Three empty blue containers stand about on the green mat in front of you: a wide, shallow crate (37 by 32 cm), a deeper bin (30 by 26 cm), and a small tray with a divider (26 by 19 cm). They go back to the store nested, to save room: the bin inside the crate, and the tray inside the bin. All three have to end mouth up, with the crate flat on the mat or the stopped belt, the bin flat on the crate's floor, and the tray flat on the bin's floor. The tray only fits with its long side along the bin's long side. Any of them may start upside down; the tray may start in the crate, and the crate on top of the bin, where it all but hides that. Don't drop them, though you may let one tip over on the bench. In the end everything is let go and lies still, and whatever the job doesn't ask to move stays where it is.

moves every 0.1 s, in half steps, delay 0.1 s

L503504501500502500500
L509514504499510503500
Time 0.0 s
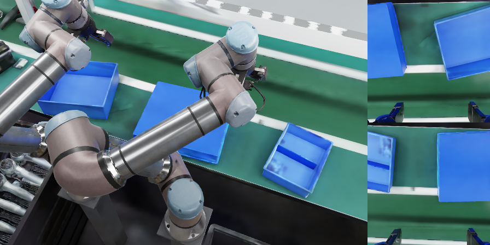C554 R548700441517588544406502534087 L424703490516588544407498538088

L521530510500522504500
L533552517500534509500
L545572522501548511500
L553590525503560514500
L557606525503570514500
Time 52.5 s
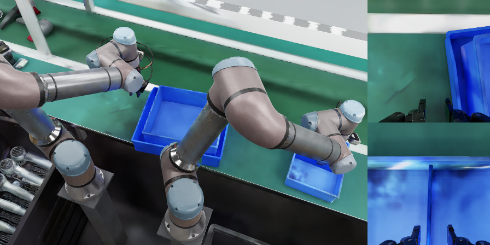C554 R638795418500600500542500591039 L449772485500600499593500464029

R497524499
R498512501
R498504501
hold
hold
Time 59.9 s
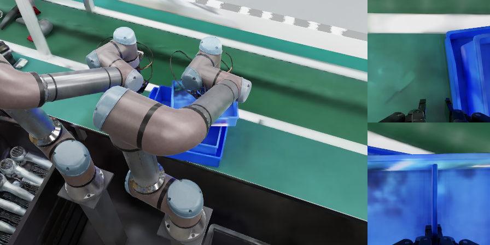C554 R521767466500600500600500493007 L449772485500600499593500464029

R411506479500526500493
R426506481500522500493
R443504484500518500493
R458504487500514500493
R473504491500508500493
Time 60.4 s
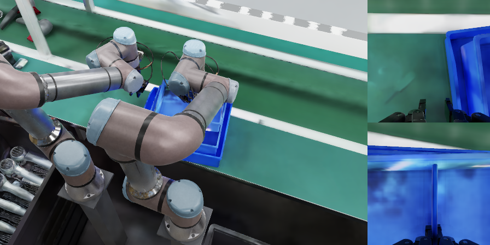C554 R509768464500600500598500480007 L449772485500600499593500464029

R486502494
R492502497
R496502497
hold
hold
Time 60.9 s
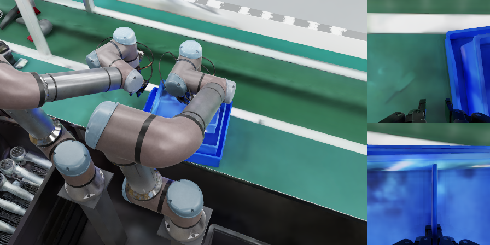C554 R506768463500600500597500477007 L449772485500600499593500464029

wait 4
R502516504
R503560510
R504614512
R502662508
R498678501
R496658496
R494612492
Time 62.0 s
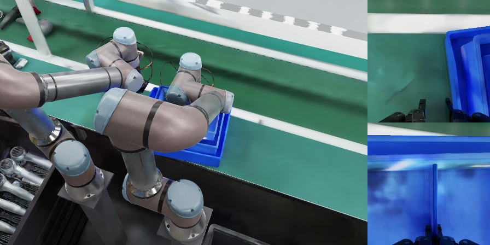C554 R507785464500600500597500477007 L449772485500600499593500464029

R495570494
R497536495
R498518496
R499510498
R500506500
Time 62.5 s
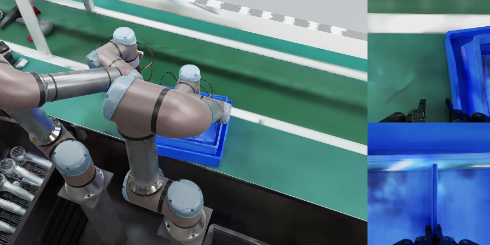C554 R506796463500600500597500477007 L449772485500600499593500464029

hold
hold
hold
hold
R500498500500500500532
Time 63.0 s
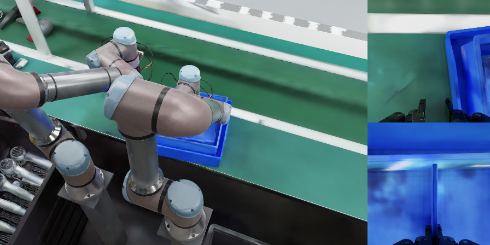C554 R506796463500600500597500477007 L449772485500600499593500464029

R500498500500500500532
R500498500500500500532
R500498500500500500532
R500498500500500500523
R500498500500500500508
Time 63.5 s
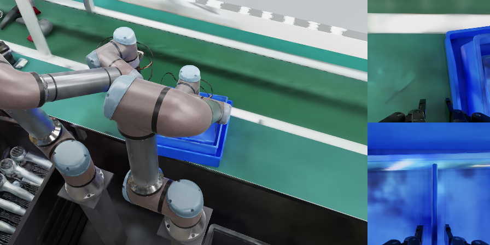C554 R506796463500600500597500477035 L449772485500600499593500464029

hold
hold
R502486504
R504458512
R507414519
R509364522
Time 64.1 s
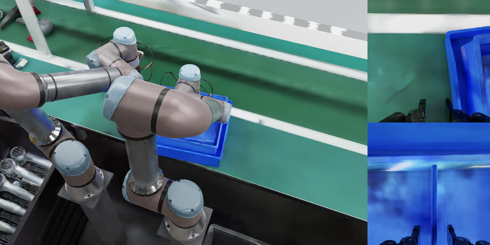C554 R506794464500600500597500477039 L449772485500600499593500464029

R507320519
R502290508
R496280493
R492294479
R490336476
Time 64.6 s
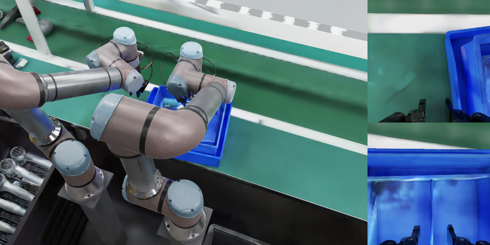C554 R507769466500600500597500477039 L449772485500600499593500464029

R492388479
R496434487
R496466493
R498484496
R499494498
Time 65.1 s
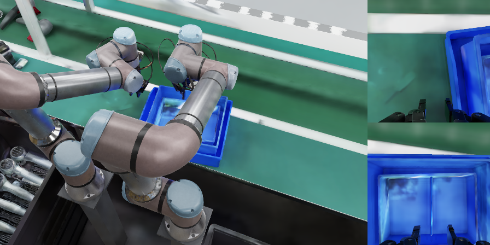C554 R506752463500600500597500477039 L449772485500600499593500464029

hold
hold
hold
hold
hold
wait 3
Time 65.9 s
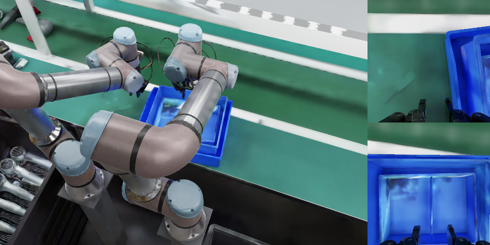C554 R506751463500600500597500477039 L449772485500600499593500464029

hold
hold
hold
hold
hold
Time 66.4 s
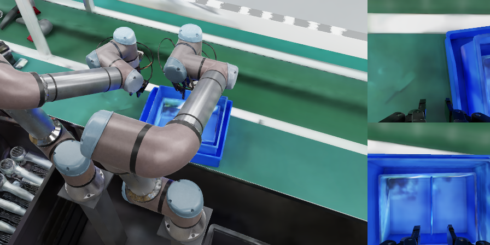C554 R506751463500600500597500477039 L449772485500600499593500464029

hold
hold
hold
hold
hold
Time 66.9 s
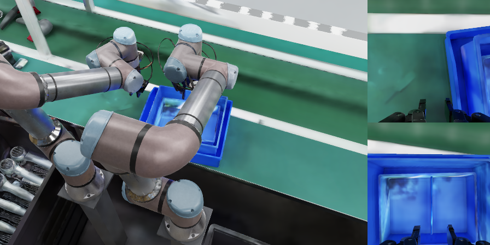C554 R506751463500600500597500477039 L449772485500600499593500464029

hold
hold
hold
hold
hold
